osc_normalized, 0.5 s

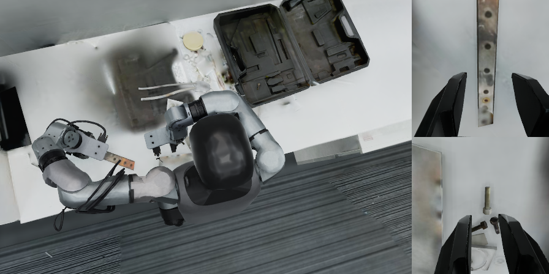R 151 72 47, -2 6 -100, 100 5 -2, 23. L 163 325 82, -13 -18 -98, -84 54 1, 42. Camera 0 133 1023, 14 -17 -97, -20 -97 14

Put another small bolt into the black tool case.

[-0.004, -0.003, -0.125, 0.000, 0.000, 0.000, 0.47, 0.000, 0.000, 0.000, 0.000, 0.000, 0.000, -0.03]
